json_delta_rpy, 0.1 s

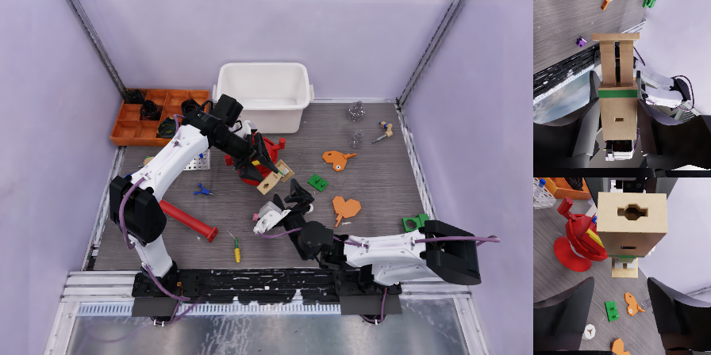R 211 -48 220, 90 43 2, 27 -61 74, 71. L 247 -3 256, -14 -77 -62, 26 -63 73, 46. Camera -171 7 968, 49 -1 -87, -1 -100 0

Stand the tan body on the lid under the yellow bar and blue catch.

{"right": {"position": {"x": 2.3, "y": 1.2, "z": 0.2}, "grip": 0.81}, "left": {"grip": 0.35}}
